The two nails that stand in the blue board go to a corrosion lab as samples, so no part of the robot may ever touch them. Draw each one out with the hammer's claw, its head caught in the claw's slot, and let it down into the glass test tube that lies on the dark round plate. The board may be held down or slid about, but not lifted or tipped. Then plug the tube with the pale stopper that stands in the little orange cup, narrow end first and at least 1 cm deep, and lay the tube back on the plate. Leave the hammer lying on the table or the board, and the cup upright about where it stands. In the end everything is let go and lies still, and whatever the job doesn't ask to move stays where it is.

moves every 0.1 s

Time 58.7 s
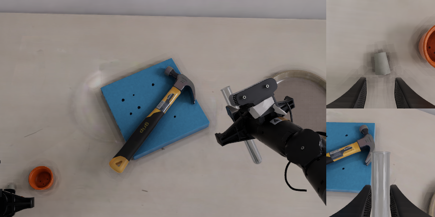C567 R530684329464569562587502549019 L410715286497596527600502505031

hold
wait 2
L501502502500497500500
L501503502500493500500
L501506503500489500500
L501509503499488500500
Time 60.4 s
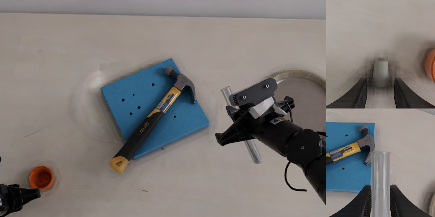C567 R530684329464569562587502549019 L411719288492596528597502522029

L500502498499500500492
L500501499499500500492
L500500500500500500492
L500500500500500500492
L500500500500500500492
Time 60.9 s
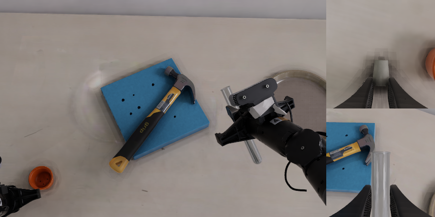C567 R530684329464569562587502549019 L411719288492596527597502522015

L500500500500500500493
L500500500500500500494
L500500500500500500495
L500500500500500500495
L500500500500500500495
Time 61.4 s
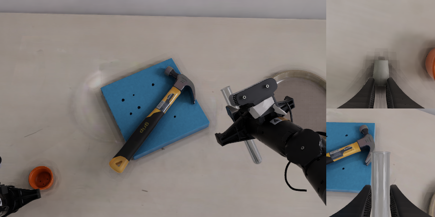C567 R530684329464569562587502549019 L411719288492596527597502522012

L500500500500500500506
hold
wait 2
L500492500
L500484500500501501500
L500470500
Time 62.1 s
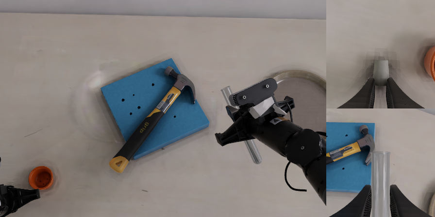C567 R530684329464569562587502549019 L411717288491596527598503522012

L501460502502502501500
L507461505504510503500
L513467507506518505500
L519474511510527508500
L522478513513533511500
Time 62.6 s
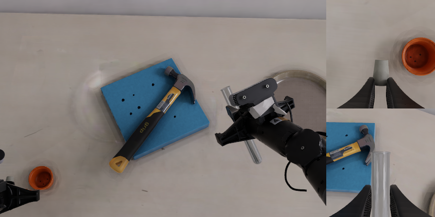C567 R530684329464569562587502549019 L415705289492593536600508501012

L524480515515536513500
L525481517516538513500
L527480518516538513500
L528479519517538514500
L530479519518538514500
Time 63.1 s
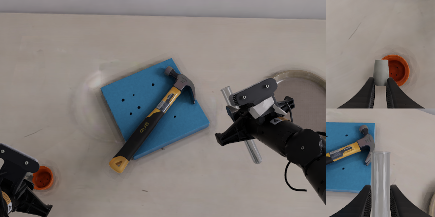C567 R530684329464569562587502549019 L424700294500584554587527458012

L531479519518538514500
L532478519519538515500
L533477519519537515500
R493500497500499500490 L534476519520536515500
R487500495500497500490 L535476519520536515500
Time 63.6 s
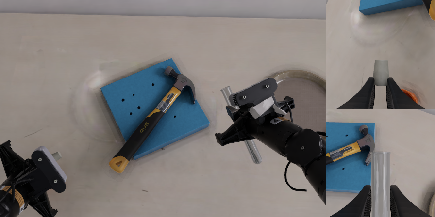C567 R530684329463569562587502549019 L437693301519570569543557430012

R477500491500494500490 L537476520520536516500
R468499487501491500490 L539475521521535516500
R464500484501489499490 L539474522522535516500
R464500483500489500490 L539474522523534516500
R464500481500490500490 L539474521523534515500
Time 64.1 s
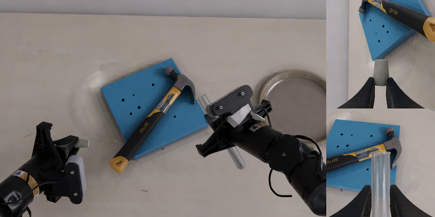C567 R518684324456569557581502559019 L451685309540557572494580440012

R464500480500489500490 L540474520524534515500
R464500478500489500490 L539473520525533514500
R466500478501489499490 L538473520526533514500
R466500477500489500490 L537474520526531513500
R467500476500490500490 L536475520526531513500
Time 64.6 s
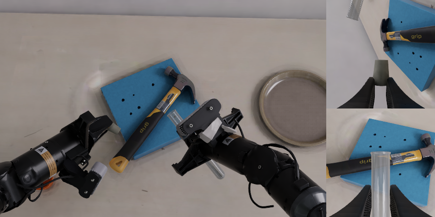C567 R503684316448569550571502571019 L467677317564545563457588482012

R468501475500490500490 L532482512521524510500
R469501474500489500490 L528489505516518506500
R476500479500491500490 L521497498509510503500
R482501483500494500490 L518500494505505501500
R489501489500496500490 L511497497503501499500
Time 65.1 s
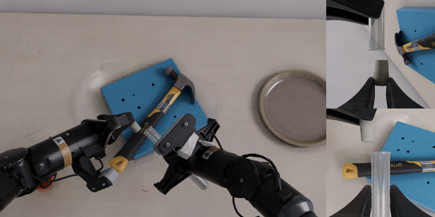C567 R493683308442569544562502579019 L476676317573540555448585507012

R494501493 L505497500
R497501497 L500498502
R498501497 L499498502
R498501497 L499499501
R498501497 L499498501
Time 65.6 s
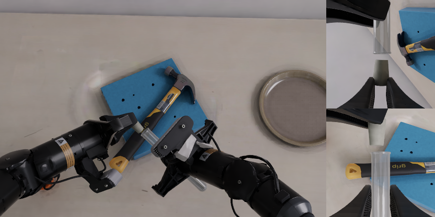C567 R492683307442569543561502579019 L477676317573539556448585507012

R499501498 L500498501
hold
hold
hold
hold
L500502501
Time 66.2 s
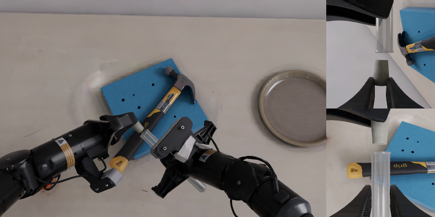C567 R492684307442569543561502580019 L477676318573539556449586507012

L501504500
L502505499
L504507498
L504506497
L504506497
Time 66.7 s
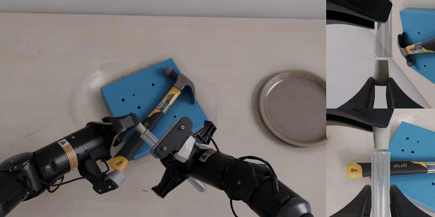C567 R492684307442569543561502580019 L478677317573539557449586507012

L504505496
L504505496
L504505497
L504505497
L503505497
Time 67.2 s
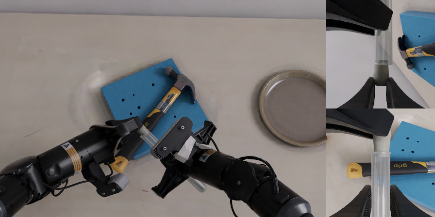C567 R492684307442569543561502580019 L480677316573538557449586507012

L502504498
L502503498
L501502499
L501502499
L501503499
L500502499
hold
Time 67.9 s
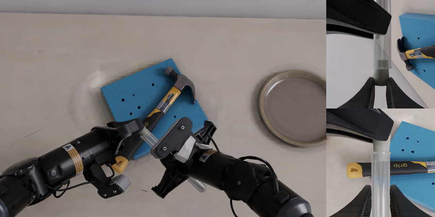C567 R492684307442569543561502580019 L480678316573539557449586507012

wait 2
L502502499
L504503497
L505504496
L505504497
L503503498
